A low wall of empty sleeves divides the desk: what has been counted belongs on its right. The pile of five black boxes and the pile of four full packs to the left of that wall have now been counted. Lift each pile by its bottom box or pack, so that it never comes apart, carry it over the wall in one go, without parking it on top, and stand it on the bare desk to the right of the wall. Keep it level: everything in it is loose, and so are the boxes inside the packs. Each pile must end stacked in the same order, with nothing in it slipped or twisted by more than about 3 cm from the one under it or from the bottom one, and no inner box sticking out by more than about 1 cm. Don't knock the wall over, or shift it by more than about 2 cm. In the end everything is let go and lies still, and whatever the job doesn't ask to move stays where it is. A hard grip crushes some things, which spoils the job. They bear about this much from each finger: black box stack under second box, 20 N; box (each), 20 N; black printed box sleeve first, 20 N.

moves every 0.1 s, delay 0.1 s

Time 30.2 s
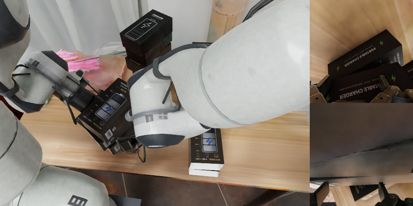C555 R461672333439576523564530571088e547535276 L444673352562576479563468570088e433525301

R475483518502501506500 L535480467493500491500
R475483518502501506500 L535480467493500491500
R475483518502501506500 L535480467493500491500
R475483518502501506500 L535480467493500491500
R475483518502501506500 L535480467493500491500
R475482520502500506500 L536482467493499492500
R475481521502499507500 L538483468493498493500
R475479523501498508500 L540483470494496493500
R475478523501497508500 L543483472494494492500
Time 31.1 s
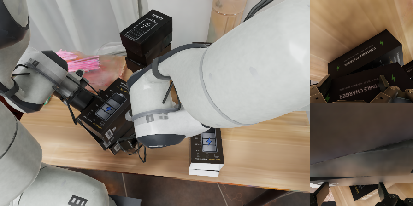C555 R461672334439576521563531572088e548535276 L444673352562576479562469572088e432524301

R476477524502495508500 L544483472494492492500
R477476525502493508500 L546483473494491492500
R478476526502492508500 L547483474495489491500
R477476526502491508500 L547483476495489491500
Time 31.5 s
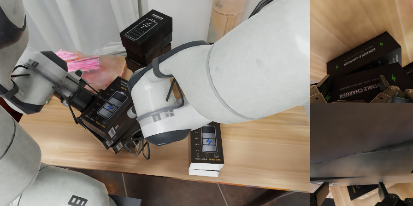C555 R463671335437576517558531576088e550534278 L444673353562576482558470576088e432524299

R477476526502490508500 L548483477496488490500
R477476526502490507500 L549483479496488490500
R476478526502490507500 L550482479496488490500
R475480527502490507500 L550482480496488490500
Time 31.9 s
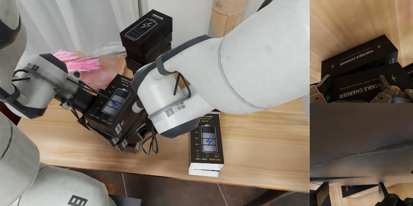C555 R466671339436576509548531582088e553534280 L446672354564576490548470583088e432523297

R472482529502490507500 L551482481497488491500
R469485531502490507500 L552482483497489491500
R467486530501490507500 L551482483497489491500
R465487529501490507500 L551482483497490490500
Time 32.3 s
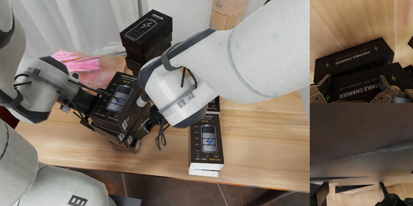C555 R470671343436576501539531587088e555534282 L448672355565576497539470587088e431523295

R463487527501491507500 L549482484497491490500
R461488525501492507500 L548482484497492491500
R460489523501494507500 L547483484498494491500
R460489522501495507500 L547483484498495491500
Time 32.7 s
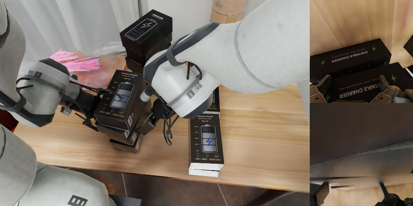C555 R471670345436576496532531589088e556534284 L449672356566575502532470590088e431522293

R459489520501496507500 L547483484498496491500
R459489519501497507500 L547483483498497491500
R458489518501498507500 L546483483498498491500
R457489517501499507500 L546483483498499491500
